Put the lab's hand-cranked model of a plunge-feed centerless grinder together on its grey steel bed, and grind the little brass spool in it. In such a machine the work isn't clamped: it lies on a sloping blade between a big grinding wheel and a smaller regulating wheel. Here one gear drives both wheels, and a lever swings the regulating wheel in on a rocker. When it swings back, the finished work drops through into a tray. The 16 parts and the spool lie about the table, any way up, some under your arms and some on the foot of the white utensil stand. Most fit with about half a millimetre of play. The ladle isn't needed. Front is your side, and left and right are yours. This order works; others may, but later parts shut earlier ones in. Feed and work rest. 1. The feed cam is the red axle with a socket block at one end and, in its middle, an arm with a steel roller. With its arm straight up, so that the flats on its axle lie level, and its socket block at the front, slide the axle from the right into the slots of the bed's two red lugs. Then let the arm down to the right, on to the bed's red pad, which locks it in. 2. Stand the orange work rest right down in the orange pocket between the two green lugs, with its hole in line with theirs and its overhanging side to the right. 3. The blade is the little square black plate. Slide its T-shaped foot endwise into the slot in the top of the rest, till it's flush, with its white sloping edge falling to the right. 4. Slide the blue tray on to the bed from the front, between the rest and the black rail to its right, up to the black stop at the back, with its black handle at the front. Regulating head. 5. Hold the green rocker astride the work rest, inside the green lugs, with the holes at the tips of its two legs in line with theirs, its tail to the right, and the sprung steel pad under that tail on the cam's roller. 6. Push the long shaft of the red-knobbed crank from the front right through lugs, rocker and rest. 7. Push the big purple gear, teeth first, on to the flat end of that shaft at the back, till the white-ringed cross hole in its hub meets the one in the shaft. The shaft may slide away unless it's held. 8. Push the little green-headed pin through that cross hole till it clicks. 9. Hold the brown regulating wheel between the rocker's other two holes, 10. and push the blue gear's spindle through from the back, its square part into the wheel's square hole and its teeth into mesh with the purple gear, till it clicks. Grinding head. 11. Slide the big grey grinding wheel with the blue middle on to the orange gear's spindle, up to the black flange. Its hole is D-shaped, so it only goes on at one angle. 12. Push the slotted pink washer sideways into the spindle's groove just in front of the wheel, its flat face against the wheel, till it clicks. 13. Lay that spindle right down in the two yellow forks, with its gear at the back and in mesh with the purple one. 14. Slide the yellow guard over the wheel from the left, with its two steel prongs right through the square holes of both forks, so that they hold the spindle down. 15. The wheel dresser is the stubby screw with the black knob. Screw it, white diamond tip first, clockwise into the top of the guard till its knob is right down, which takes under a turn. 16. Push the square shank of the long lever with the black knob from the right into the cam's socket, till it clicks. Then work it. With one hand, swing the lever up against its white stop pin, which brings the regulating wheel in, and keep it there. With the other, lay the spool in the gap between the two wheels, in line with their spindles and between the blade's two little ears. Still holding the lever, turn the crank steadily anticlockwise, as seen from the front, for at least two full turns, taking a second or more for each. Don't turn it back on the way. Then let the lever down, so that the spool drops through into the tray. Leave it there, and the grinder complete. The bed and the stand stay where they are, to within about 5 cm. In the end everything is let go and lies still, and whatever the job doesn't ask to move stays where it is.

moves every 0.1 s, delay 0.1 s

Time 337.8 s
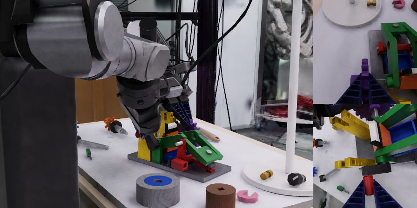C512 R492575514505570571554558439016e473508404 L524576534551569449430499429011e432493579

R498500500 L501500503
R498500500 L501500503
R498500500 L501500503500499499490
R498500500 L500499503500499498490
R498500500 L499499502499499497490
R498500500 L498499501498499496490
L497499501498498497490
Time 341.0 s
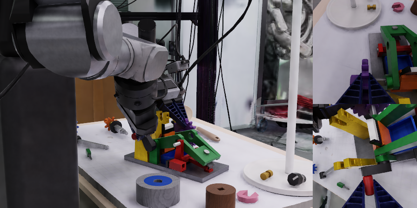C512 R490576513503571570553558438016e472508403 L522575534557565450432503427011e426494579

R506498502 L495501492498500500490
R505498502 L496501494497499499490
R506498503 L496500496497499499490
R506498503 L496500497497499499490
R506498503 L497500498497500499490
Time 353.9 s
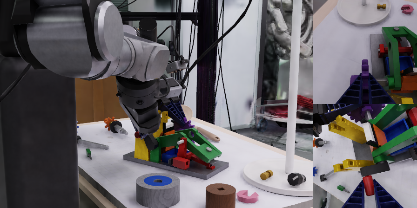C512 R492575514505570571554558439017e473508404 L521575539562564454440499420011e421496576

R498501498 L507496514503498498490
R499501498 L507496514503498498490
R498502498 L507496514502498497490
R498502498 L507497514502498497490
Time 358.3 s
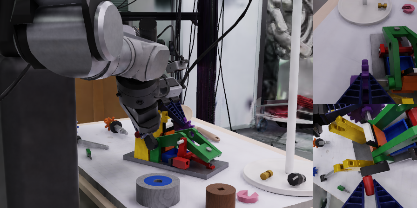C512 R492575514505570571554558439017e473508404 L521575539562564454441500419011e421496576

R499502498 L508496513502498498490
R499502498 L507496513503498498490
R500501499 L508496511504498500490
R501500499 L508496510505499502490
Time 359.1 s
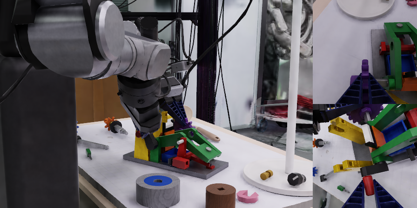C512 R493575514505570571554558439017e473508403 L522576539555573460442500419011e426495578

R503499497 L510498508511500509490
R503499497 L510498507511500510490
R502500498 L509497508508500506490
R502500498 L509498508508500506490
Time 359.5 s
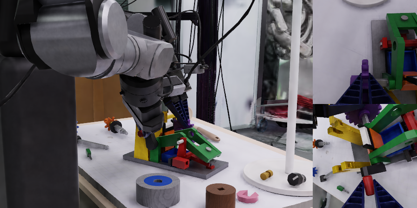C512 R494574513505570571554558439017e474508403 L522577539542585469441500419011e435494576

R503500497 L510499508510499509490
R502500497 L510498507508499506490
R502500498 L509498507508500506490
R503500498 L508499506509500508490
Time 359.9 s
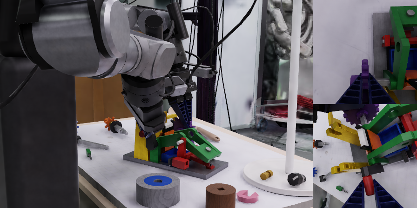C512 R495574512505570571554558439017e475508402 L523577539530593478441500419011e444494574

R503500497 L508499505509500508490
R503500497 L508499506508499507490
R502500498 L508499506506499505490
R502500499 L507498506505500504490
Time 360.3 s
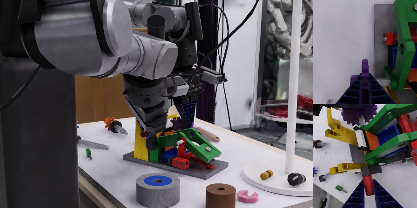C512 R496574511505570571553558439017e476507401 L524578539518598487441500419011e454493569

L506498505504500502490
L506497505
L505497505
L505497504
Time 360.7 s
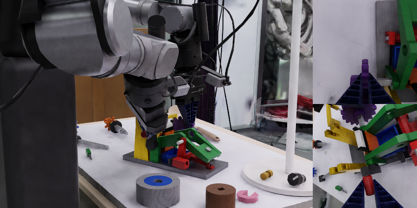C512 R496574511505571571553558439017e476507401 L524578539514599490440500420011e458492567

L505497504
L505497504
L505497504
L505497504
L505497504
L505498504
L504498503
hold
L495504499
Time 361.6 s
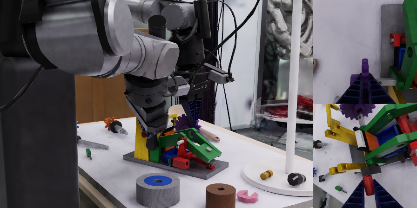C512 R496574511505571571554558439017e476507401 L527577541516598492441503420011e459491568

L495504499
L494505499
L494505499499499502490
L495505501499499503490
L496505502499499503490
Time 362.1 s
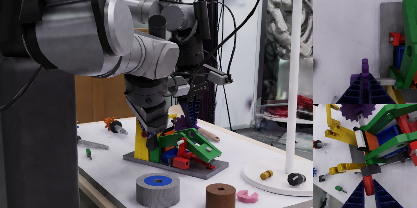C512 R496574511505571571554558439017e476507401 L526578541515599491441502419011e459491567

L498503500
L498503499499499502490
L499503499
L499502500
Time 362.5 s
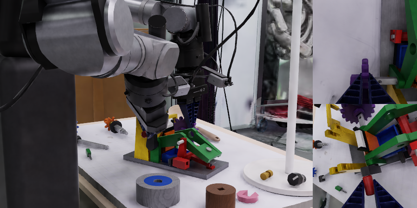C512 R496574511505571571554558439017e476507401 L525579542512599490442499418011e459491567

hold
L499501498
L499501498
L499501498
L499501498
L499501498
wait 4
L499500499
L500499498
L500498497
L500497497
L499497496
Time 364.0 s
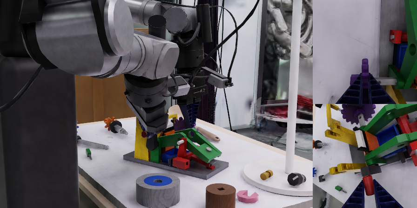C512 R496574511505571571554558439017e476507401 L525579541512599490442499418011e459491567

L499498496
L499499497
L498500498
L497500497
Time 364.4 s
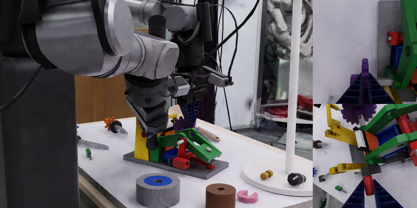C512 R496574511505571571554558439017e476507401 L525578540512599490442499418011e459491567

L496500496
L497500497
hold
hold
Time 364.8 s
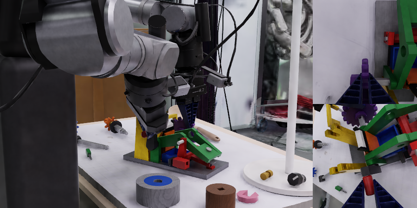C512 R496574511505570571554558439017e476507401 L524578539512599490442499418011e459492567

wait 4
L499500500
hold
L499500498
L498500497
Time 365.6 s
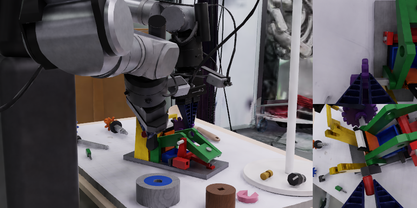C512 R496574511505570571554558439017e476507401 L524578538512599490442499418011e459492566

L497500495
L496500494
L497500495
L497500495
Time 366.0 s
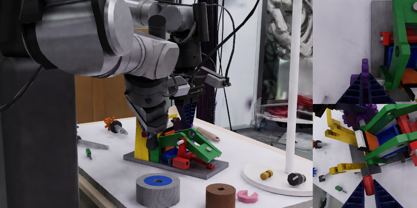C512 R496574511505570571554558439017e476507401 L522578537512599490442499418011e458492566

L498500496
L497500495
L497500496
L497500495
